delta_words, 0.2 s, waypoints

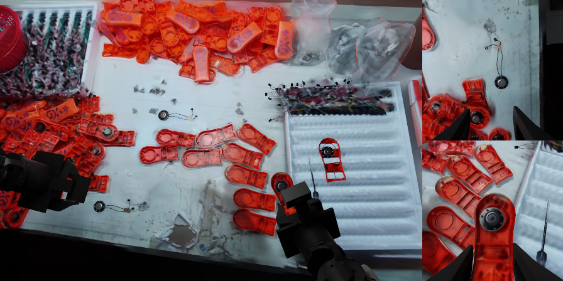R 67 711 82, -26 70 66, 93 -1 37, 38. L -349 664 109, 25 97 -6, -23 0 -97, 42. Camera 782, -12 95 29, 99 12 0

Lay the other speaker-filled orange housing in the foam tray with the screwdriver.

R right 53 down 3 near 20 cw 4 close 6 L right 0 tipaway 0 open 1
